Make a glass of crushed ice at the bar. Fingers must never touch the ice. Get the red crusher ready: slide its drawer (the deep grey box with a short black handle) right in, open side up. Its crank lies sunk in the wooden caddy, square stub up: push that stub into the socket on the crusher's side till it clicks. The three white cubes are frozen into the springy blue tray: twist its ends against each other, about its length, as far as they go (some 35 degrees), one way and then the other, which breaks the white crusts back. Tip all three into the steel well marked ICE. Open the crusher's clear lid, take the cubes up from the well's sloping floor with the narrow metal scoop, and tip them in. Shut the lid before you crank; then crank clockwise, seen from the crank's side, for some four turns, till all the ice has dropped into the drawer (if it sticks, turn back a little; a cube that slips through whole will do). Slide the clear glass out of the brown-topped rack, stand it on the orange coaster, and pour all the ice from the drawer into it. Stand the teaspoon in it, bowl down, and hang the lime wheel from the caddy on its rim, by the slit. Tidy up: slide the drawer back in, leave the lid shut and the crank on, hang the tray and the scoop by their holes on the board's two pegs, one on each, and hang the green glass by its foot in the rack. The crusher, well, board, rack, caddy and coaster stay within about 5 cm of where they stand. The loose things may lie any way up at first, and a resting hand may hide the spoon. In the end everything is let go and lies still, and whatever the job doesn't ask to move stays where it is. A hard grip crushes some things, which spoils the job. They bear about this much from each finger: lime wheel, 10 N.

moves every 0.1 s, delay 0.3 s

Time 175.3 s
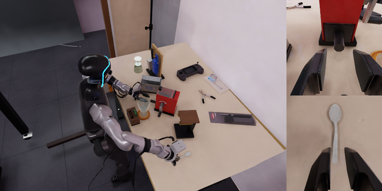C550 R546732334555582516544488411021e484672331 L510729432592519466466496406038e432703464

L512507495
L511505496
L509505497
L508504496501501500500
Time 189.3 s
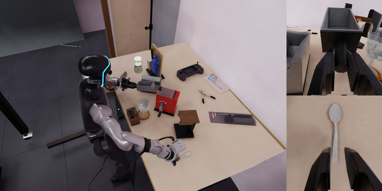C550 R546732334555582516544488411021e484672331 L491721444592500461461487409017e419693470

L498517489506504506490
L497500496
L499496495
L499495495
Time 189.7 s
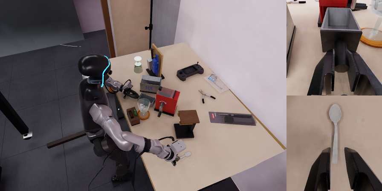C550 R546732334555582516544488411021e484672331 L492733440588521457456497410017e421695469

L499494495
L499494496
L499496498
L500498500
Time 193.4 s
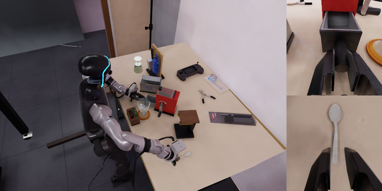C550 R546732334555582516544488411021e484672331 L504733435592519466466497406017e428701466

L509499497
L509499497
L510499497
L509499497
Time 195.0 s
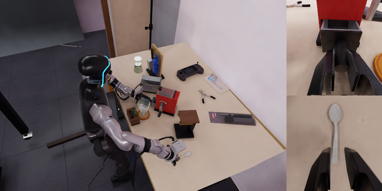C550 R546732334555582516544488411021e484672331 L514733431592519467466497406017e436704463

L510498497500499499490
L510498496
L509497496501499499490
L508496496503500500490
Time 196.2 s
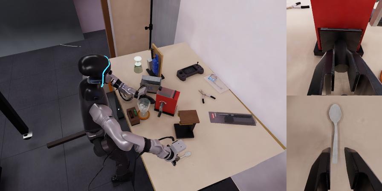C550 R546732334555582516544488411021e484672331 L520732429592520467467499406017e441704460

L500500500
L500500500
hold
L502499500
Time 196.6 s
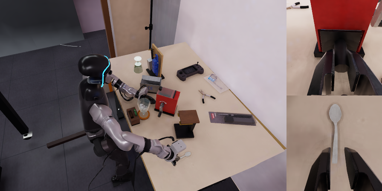C550 R546732334555582516544488411021e484672331 L521733429592520467466498406017e441704460

L502499500
R503506501 L502499500501500500522
R505512501500501499500 L502499500501500500522
R506513499 L491497503500500500517
R505511497499502499500 L483495506
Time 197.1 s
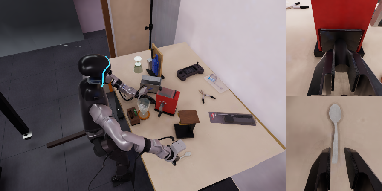C550 R547733335555582517544488411021e484674332 L520733429592520467467498406028e440704461

R505508497 L481493505
R503506496 L484492502
R501504496 L486493502
R500503497 L488495502
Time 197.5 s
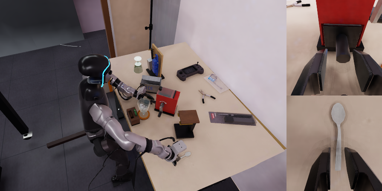C550 R549737336556581516543488410021e486676333 L515732431592521467467498406037e437703463

R499503498 L490496502
R499503498 L491496502
R499503498 L491497502
R500503498 L493497501
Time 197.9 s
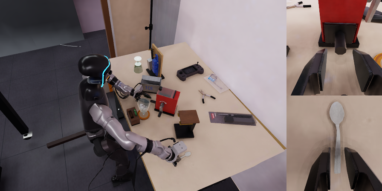C550 R549738335556581516542488410021e486677334 L512731432592520467467498406037e434701465

R500504498 L496498500
R499504498 L498499500
R499504498499500500491
R499504498499500500491
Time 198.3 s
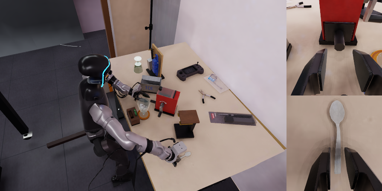C550 R549739335556581516542488410021e486678334 L510730433592520467466498406037e432701466

R499504498499501500495
R499503498
R498503498499501501488
R498503498499500502488
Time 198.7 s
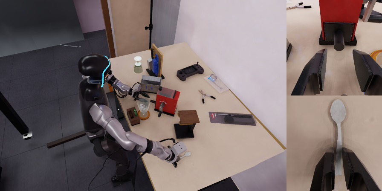C550 R549739335557581516542488410013e486679334 L509730433592520467466498406037e432700466

R498503499499500502493
R498503499500500501493
R498503499499500501493
R498503500
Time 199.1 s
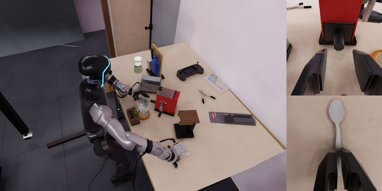C550 R549739335557581515542487410008e486679334 L509730433592520467466498406037e432700466

R498502499
R498503500
R498502500
R498502500
R498502500
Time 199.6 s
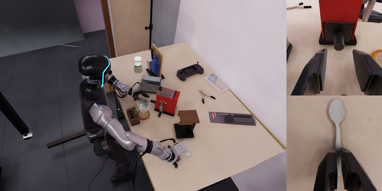C550 R549739335557581515541487410008e486679335 L509730433592520467466498406037e432700466

R498502500
R498502500
R498491500500499501493 L481495491508510503495
R498480501500498500493 L462491482516521506495
R497474507499488492493 L454480472513528506486
R499471513498478483493 L457471464505529505489
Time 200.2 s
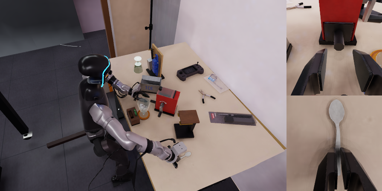C550 R548739334556582514542487410008e485677333 L506728433590523463462503408035e430696469

R498472520498469476493 L461476466500533506494
R498471526498464473493 L462486470499538509500
R497469530498463471493 L469496469500539513500
R496466532497462471493 L476500468502538516500
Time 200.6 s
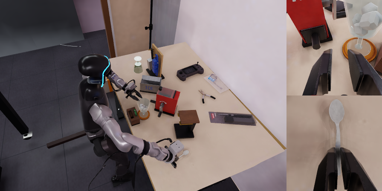C550 R546733335562576522556478420008e482673329 L494720424573531440434510425023e428687473

R493464535497463471493 L487504479502523513500
R491463534496464471493 L493506493501509509500
R487464538495464472493 L497505501500500505500
R484464540495464472493 L499502500
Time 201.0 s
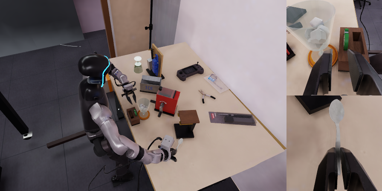C550 R544725344567557548574455450008e478673327 L486718412535540415408501462022e432683474

R483463543494464472493
R482462546494464472493
R480464546492465473493
R479466546490466473493
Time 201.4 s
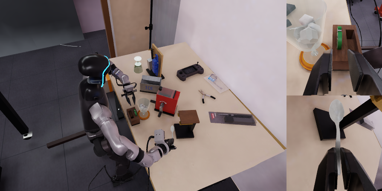C550 R539713359554540574568427490008e479673327 L485719413534541415407498463022e434683473

R480468545489467473493
R480468545488468473493
R481469542486469472493
R481470542485469472493e509496508
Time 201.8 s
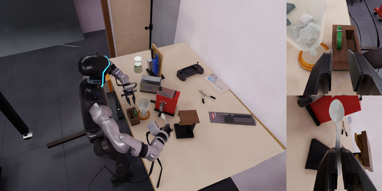C550 R534704373535537586543412520008e481671329 L485719413533541415407497462022e434683473

R483472539483471472493e512497511
R483472538483471472493
R483472535481473471493
R481478533479474472493
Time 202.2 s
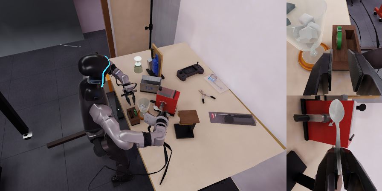C550 R528694389514547587497412548008e485668333 L485719413533541415407497462022e434683473

R479482532477475473493
R478485532476476473493
R476490530474477474493
R474494528472478474493
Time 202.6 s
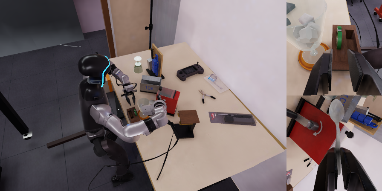C550 R522686401507563577458432559008e490665340 L485719413533541415407497462022e434683473

R472498527472480476493
R471501524473481478493
R479509515482487486493
R488515508490493492493
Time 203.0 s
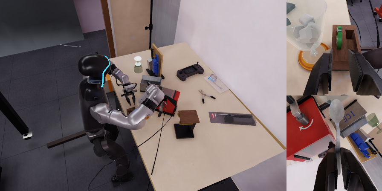C550 R513683413513582555425472560008e494658351 L485719413533541415407497462022e434683473

R495518502497497496493
R497519503499497497493
R498509502501498498493
R498498504502498498493
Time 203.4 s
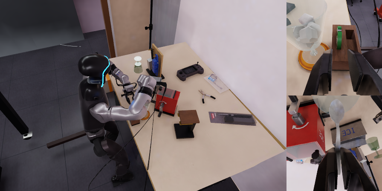C550 R507690417517589542416491554008e495655358 L485719413533541415407497462022e434683473

R498493504502498498493
R499494503
R499494503502498498493
R498494503
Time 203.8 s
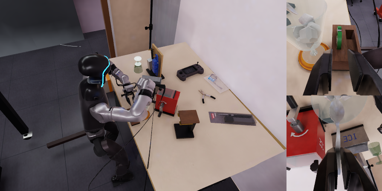C550 R508694417518589541416492554008e496657358 L485719413533541415407497462022e434683473

R498495502
R499497501
R500498501
hold
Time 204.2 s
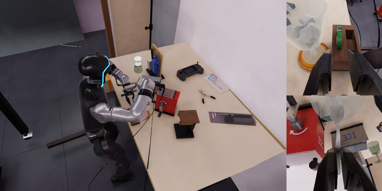C550 R507693418518589542415492553008e496657358 L485719413533541415407497462022e434683473

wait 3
R500502501
R501505501
R501506502
R501508502
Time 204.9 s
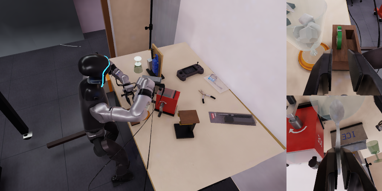C550 R507692418519588543415493552008e496657358 L485719413533541415407497462022e434683473

R501509502
R501508501
R500508501
R500508501
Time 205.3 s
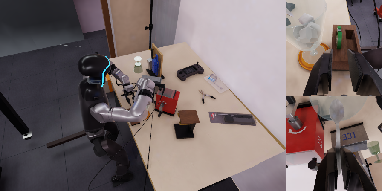C550 R508694418519588543415493552008e496658358 L485719413533541415407497462022e434683473

R499508500
R499508500
R499509500
R500507499
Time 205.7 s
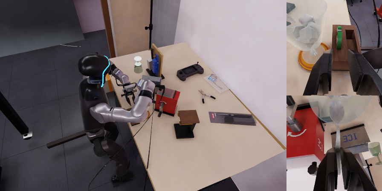C550 R508697418519588543415493552008e497660358 L485719413533541415407497462022e434683473

R500507500
R499508500
R499508499
R499508500
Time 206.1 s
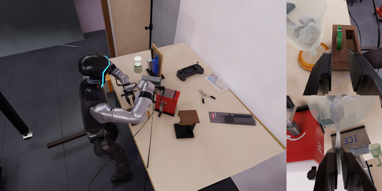C550 R508698418519588543415493553008e497661358 L485719413533541415407497462022e434683473

R500508500
R500507500
R499505500
R499503500
